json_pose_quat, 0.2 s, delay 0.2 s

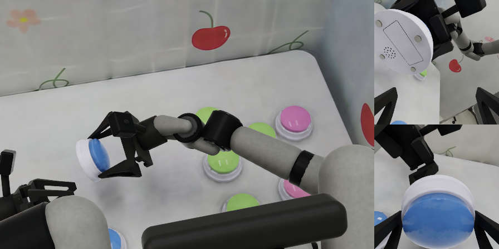R 397 142 167, -5 93 -36, 98 11 16, 79. L 330 206 169, 12 -99 4, -62 -4 78, 89. Camera -176 86 1109, 54 -11 -83, -21 -98 0
{"right": {"position": [0.397, 0.142, 0.167], "rotation": [0.376, -0.512, -0.645, -0.425], "gripper": 0.079}, "left": {"position": [0.330, 0.206, 0.169], "rotation": [0.667, 0.665, -0.189, 0.276], "gripper": 0.089}}

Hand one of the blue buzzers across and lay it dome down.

{"right": {"position": [0.398, 0.158, 0.198], "rotation": [0.434, -0.466, -0.606, -0.477], "gripper": 0.038}, "left": {"position": [0.340, 0.205, 0.177], "rotation": [0.665, 0.667, -0.188, 0.278]}}
